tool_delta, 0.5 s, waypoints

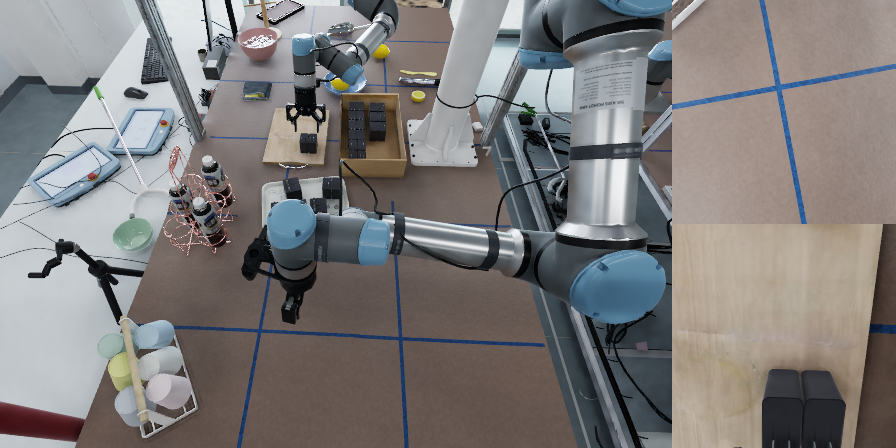R -113 901 1061, -1 97 -24, 100 0 -6, 80. L -83 753 322, -4 100 3, 24 -2 97, 88. Camera 1008, 0 82 57, 100 0 0

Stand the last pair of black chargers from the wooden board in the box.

R511502550500500500501 L500500500500500500501
